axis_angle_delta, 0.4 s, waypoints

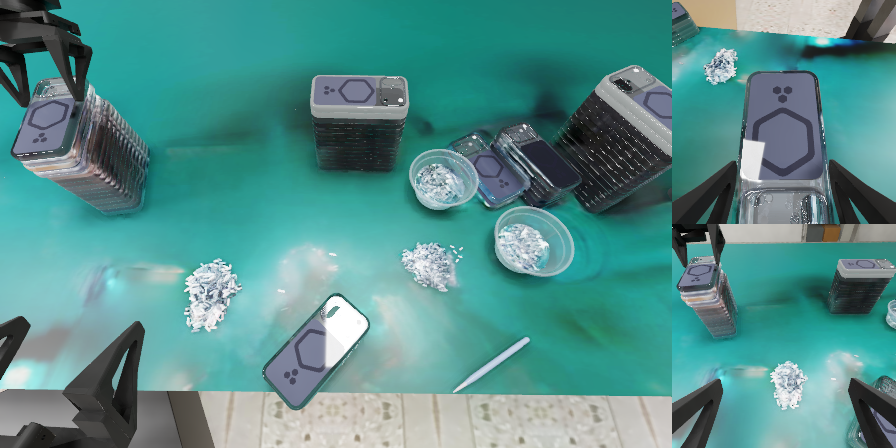R 429 25 234, 45 77 -45, 86 -50 1, 98. L 417 396 189, -24 -68 -69, -94 34 -1, 69. Camera 606 -110 512, 20 40 -90, 89 -46 -1

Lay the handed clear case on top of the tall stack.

right position: 0.0 0.0 0.0; rotation: 0.29 0.34 -0.89 0.1; gripper: 10.0
left position: -0.1 0.1 -0.1; rotation: 0.79 0.59 0.18 0.2; gripper: 10.0
